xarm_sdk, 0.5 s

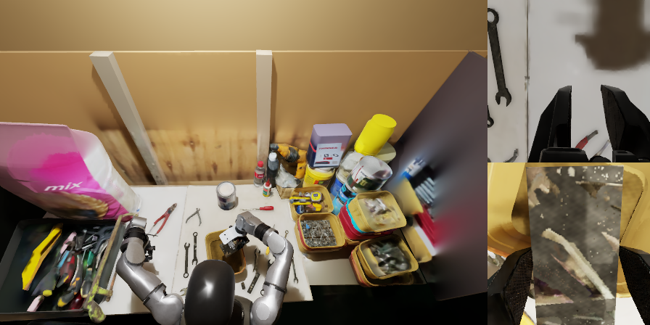R 279 -27 121, -20 27 -94, 81 58 -1, 62. L 206 336 132, -18 -4 -98, -18 98 -1, 22. Camera -50 -61 1051, 66 0 -75, 3 -100 2
right.set_servo_cartesian([278.8, -26.9, 121.0, -179.6, -19.8, 125.4])
right.set_gripper_position(642)
left.set_servo_cartesian([206.1, 335.9, 131.9, -179.6, -10.4, -169.8])
left.set_gripper_position(223)

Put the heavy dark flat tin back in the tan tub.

right.set_servo_cartesian([241.3, 10.3, 95.3, -179.4, -20.5, 149.1])
right.set_gripper_position(512)
left.set_gripper_position(214)
